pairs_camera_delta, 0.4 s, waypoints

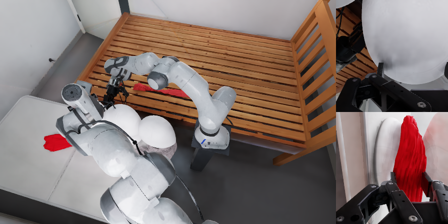R -422 -12 1198, -24 94 -25, -7 -27 -96, 39. L -455 -38 969, -30 10 95, -80 52 -31, 87. Camera 1290, 0 -51 -86

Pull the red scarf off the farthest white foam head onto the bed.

R: position x=+2 y=-10 z=+4 rotation rx=+0.1 ry=+0.2 rz=-0.3 grip=-39 | L: position x=+0 y=+3 z=+3 rotation rx=-0.3 ry=+0.1 rz=+0.0 grip=-1
